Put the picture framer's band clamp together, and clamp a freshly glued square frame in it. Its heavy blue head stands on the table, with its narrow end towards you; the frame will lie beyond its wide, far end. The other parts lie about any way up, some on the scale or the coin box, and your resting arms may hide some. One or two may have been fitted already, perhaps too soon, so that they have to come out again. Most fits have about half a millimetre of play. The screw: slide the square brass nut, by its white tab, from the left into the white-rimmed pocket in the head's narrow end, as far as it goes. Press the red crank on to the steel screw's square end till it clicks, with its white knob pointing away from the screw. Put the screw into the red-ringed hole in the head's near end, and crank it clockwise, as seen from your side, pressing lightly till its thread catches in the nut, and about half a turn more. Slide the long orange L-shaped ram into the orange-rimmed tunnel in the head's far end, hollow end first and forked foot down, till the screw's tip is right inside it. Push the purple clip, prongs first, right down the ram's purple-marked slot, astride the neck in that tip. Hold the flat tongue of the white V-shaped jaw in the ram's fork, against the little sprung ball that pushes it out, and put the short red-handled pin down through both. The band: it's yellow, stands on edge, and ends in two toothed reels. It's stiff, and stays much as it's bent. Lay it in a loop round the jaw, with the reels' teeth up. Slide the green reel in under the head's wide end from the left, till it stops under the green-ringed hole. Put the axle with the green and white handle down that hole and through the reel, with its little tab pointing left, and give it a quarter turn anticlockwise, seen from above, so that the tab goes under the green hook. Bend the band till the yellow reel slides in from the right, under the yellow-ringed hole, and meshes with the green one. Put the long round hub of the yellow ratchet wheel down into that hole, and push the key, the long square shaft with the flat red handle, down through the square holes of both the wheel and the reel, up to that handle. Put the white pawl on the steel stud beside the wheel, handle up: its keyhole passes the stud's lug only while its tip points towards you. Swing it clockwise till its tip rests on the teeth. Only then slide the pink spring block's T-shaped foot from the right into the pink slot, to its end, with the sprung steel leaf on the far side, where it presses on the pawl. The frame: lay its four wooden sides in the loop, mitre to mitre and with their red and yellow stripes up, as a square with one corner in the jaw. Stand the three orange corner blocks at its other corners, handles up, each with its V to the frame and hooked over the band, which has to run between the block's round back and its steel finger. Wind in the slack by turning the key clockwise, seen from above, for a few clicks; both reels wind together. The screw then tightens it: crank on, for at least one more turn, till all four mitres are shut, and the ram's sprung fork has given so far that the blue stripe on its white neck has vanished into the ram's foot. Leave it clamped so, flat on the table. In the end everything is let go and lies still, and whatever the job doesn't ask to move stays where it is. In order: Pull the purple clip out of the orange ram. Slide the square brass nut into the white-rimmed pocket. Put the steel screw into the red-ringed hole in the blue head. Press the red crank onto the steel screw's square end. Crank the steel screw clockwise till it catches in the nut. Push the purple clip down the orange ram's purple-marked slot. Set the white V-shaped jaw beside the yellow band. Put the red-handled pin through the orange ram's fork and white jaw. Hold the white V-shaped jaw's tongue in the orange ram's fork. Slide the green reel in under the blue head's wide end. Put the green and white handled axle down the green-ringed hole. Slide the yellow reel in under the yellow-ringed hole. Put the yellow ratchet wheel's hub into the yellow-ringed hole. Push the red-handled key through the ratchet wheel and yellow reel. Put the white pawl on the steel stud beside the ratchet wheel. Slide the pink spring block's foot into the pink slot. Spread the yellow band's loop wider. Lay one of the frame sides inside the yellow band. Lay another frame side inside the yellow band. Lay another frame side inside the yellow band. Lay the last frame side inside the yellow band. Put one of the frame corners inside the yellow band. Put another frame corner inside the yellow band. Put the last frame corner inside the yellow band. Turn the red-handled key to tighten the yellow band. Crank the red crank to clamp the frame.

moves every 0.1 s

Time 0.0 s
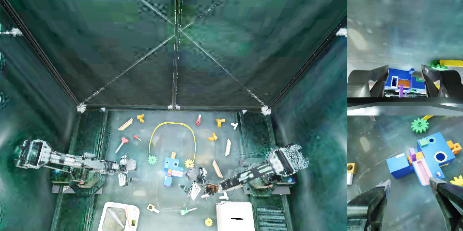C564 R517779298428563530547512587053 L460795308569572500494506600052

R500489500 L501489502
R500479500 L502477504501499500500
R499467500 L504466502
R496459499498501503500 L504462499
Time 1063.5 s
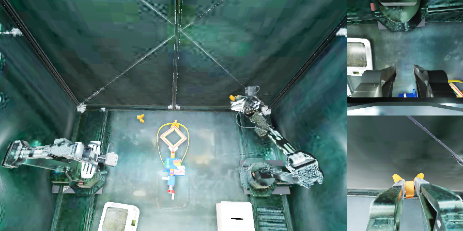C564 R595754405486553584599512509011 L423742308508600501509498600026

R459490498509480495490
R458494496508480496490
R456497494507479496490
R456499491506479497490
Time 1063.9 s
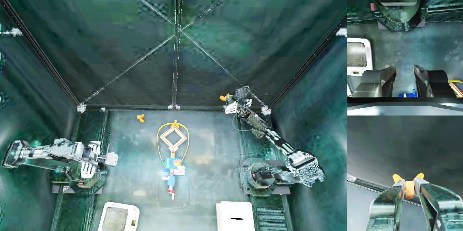C564 R578751403465545583593503537011 L423742308508600501509498600026

R456501489506479497490
R470502493504485498490
R471504491503486498490
R468507488502484498490
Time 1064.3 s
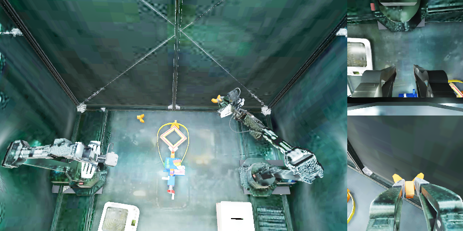C564 R567751399451542577583497555011 L423742308508600501509498600026

R472506489501487498490
R471508487501486498490
R468509485501484498490
R472508487501486499490
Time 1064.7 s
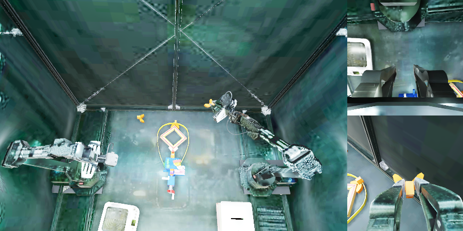C564 R558754395441542569573493568011 L423742308508600501509498600026

R472509485500485498490
R470512483500484498490
R473510485500486498490
R473511483499486498490
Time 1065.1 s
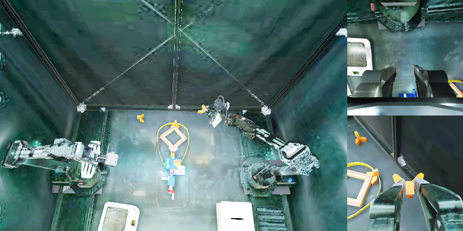C564 R548759388430545555558491581011 L423742308508600501509498600026

R472513481499485498490
R475511484499486499490
R475514482498486498490
R476518481497485497490
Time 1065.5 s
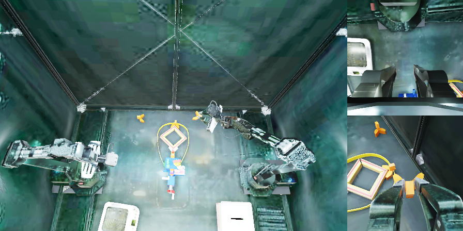C564 R540765381423549541543491590011 L423742308508600501509498600026

R477517482497486498490
R479519481497487498490
R480522480496486497490
R481522481496487497490
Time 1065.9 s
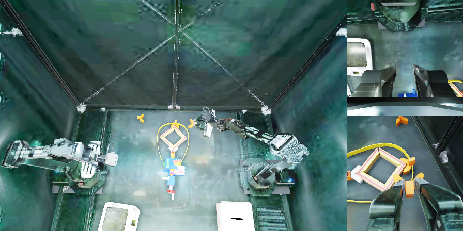C564 R534774373420554526526493596011 L423742308508600501509498600026

R483524481496488497490
R487524483496489497490
R488523485496490497490
R490518489497492498490
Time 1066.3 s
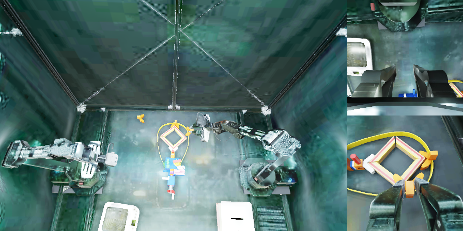C564 R530783366420559512513498599011 L423742308508600501509498600026

R492511493498495499490
R494509496499497500490
R495508498499498500490
R496508499
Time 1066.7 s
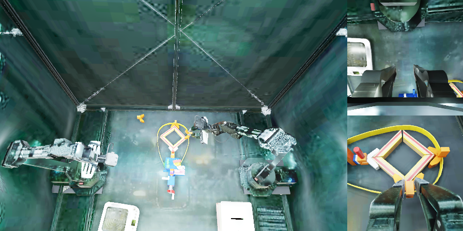C564 R529788364421561508509499600011 L423742308508600501509498600026

R496507500499499501490
R496506500499499501490
R496506499
R497506499500499500490
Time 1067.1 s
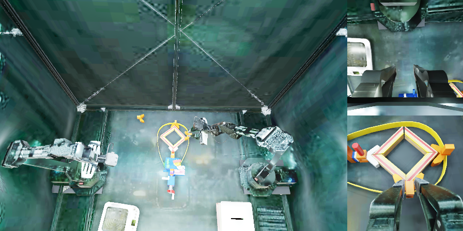C564 R529791364421561506507499600011 L423742308508600501509498600026

R497505499
R497503499
R497501500
R498499500
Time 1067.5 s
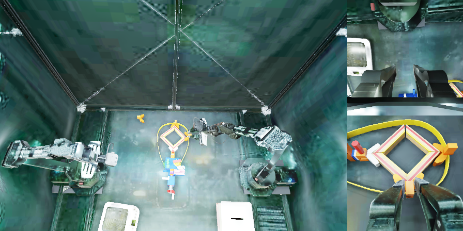C564 R528792363421561506506499600011 L423742308508600501509498600026

R498500501
R498499501
R498499501
R498498501
R498498501
R498498501
R498498501
R498498501
R498498501
R498499501
R497499497500504501490
R497501491499508500490
R498502486499511500490
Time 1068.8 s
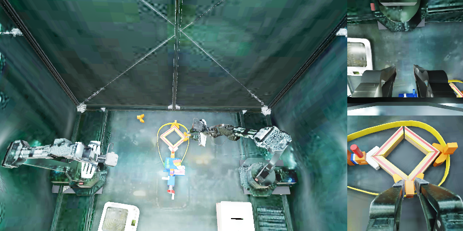C564 R527793362421561510513500599011 L423742308508600501509498600026

R499501484500512500490
R500500486500512500490
R499499487500511500490
R500499488499510500490
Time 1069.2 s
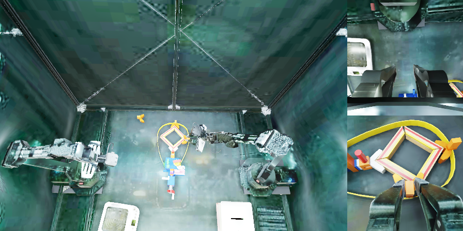C564 R526793357423561520525499597011 L423742308508600501509498600026

R501500489499510500490
R501500490499510500490
R501500490499509500490
R502500493499506500490
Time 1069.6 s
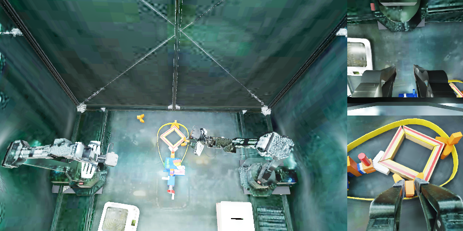C564 R525793355425561527534499594011 L423742308508600501509498600026

R502500493499505500490
R502499493500506500490
R501499493500504500490
R501499493500504500490
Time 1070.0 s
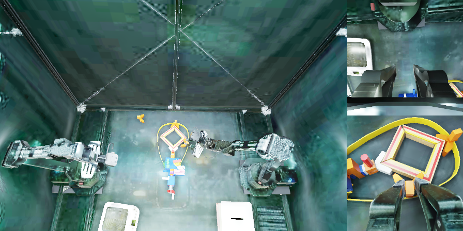C564 R525794353427561532539499592011 L423742308508600501509498600026

R502499495500505500490
R502499495499504500490
R501499496
R503499499
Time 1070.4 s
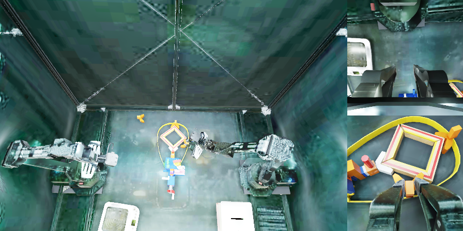C564 R525794351429561535544500590011 L423742308508600501509498600026

R502499499
R502499499
R502499499
R502499499
R502499499
R502499499
R502499499
R502499499
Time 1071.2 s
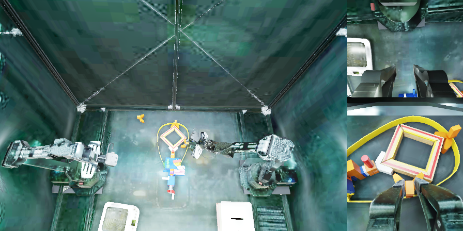C564 R525794351429561535544500590011 L423742308508600501509498600026

R502499499
hold
hold
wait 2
R500502500501499500490
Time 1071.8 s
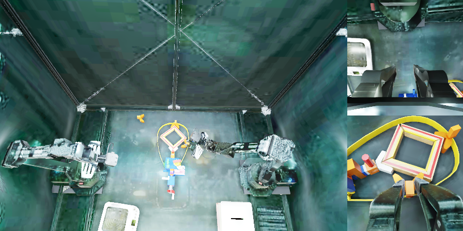C564 R525793351429561535544500590011 L423742308508600501509498600026

R500505500501498500490
R501506500
R501506500
R502506501
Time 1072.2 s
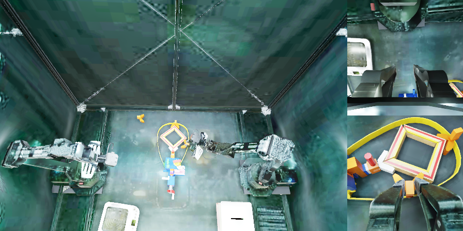C564 R525793351428560534541498591011 L423742308508600501509498600026

R502506502
R502506502
R502506502
R502505501
R502505501
R502505502
R501505502
R501505502
R501505502
R501505502
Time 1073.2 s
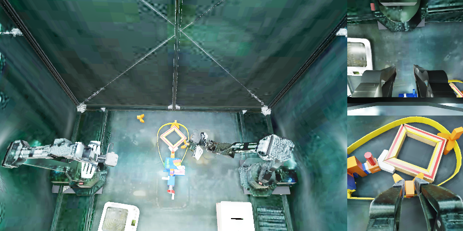C564 R525794350428560534541498591011 L423742308508600501509498600026

R501504502
R501503502
R500501502
R500501502
R501502501
R501502501
R500501502
R500501502
R501502501
R501502501
R500501502
R500501502
R501502501
R501504501
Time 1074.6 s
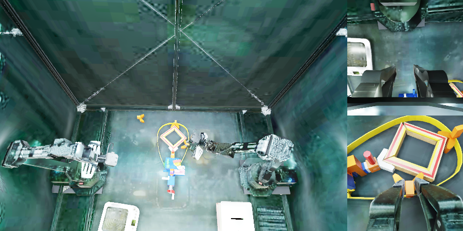C564 R525795350428561533541499591011 L423742308508600501509498600026

R500506502
R501508502
R501508502
R501509501
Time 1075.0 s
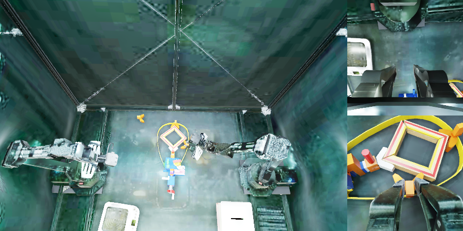C564 R525797351428561533541499591011 L423742308508600501509498600026

R502509501
R502509501
R502508501
R502507501
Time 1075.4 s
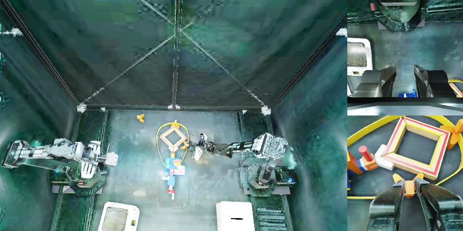C564 R525799351428560533542499591011 L423742308508600501509498600026

R501504501
R501502501
R502502501
hold
R501501501
R501501501
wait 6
R504501503
R507501505499501500490
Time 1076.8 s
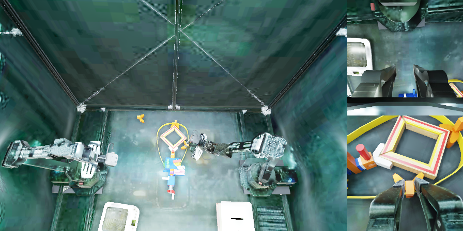C564 R525799351428561534542499591011 L423742308508600501509498600026

R509502505
R508500505
R508500505499500499490
R509499505499498499490
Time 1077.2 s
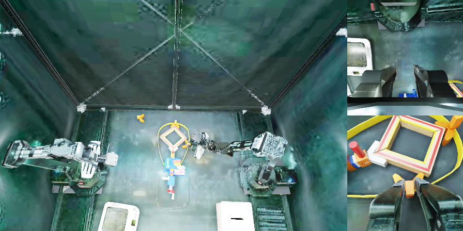C564 R528800353428561533542500591011 L423742308508600501509498600026

R508499504
R508500504500498500490
R508499503500497500490
R507499503
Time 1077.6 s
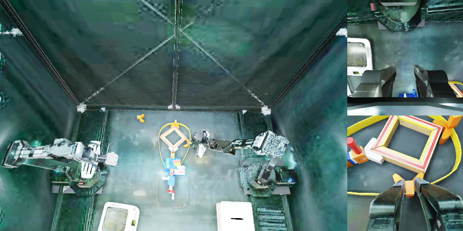C564 R529800354427561531539500592011 L423742308508600501509498600026

R507500503500497500490
R507499503500496500490
R506500502
R503499501
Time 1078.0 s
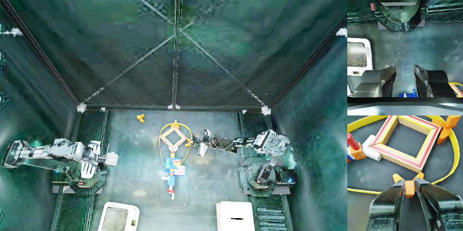C564 R531800356426561528535499594011 L423742308508600501509498600026

R502500499
R502500499
hold
hold
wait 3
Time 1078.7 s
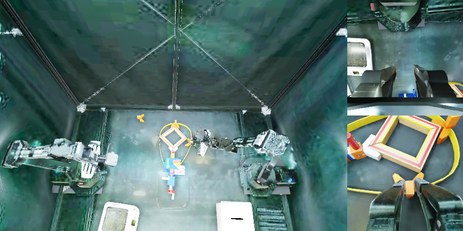C564 R531800356426561528535499594011 L423742308508600501509498600026

hold
hold
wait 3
R500499504500498500490
R500499507500496500490
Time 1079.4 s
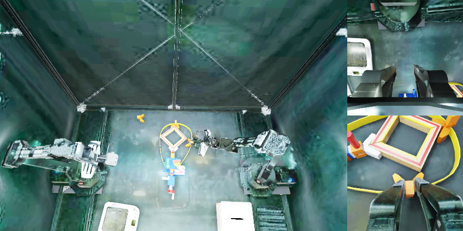C564 R532800355426562527534500594011 L423742308508600501509498600026

R499500511500495500490
R495499513501494500490
R493500513501492500490
R492499511500491500490
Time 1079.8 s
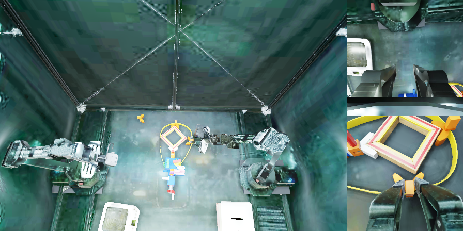C564 R532800359425562521527500596011 L423742308508600501509498600026

R492499511500490501490
R492499510501489501490
R493499508501491501490
R493499508501491501490
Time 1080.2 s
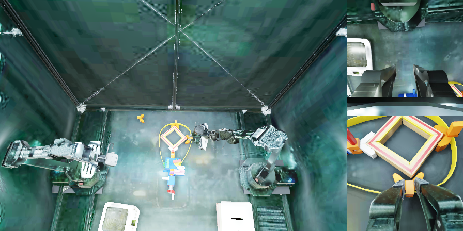C564 R531800361423562512516500599011 L423742308508600501509498600026

R492499507501490501490
R491500507501492501490
R491500506501494501490
R493500504500497501490
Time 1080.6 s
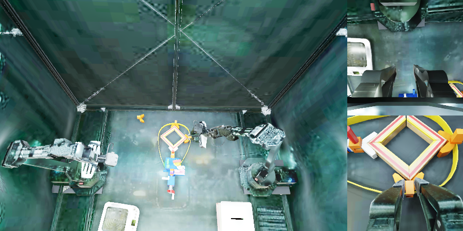C564 R529800362422562506508500600011 L423742308508600501509498600026

R495500503
R495500503
R496500502
R496500502
R496500502
R496500502
R496500502
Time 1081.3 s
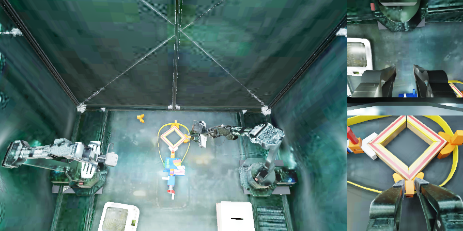C564 R529800363422562505507500600011 L423742308508600501509498600026

R497500502
R498500501
hold
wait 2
R499499501500500500514
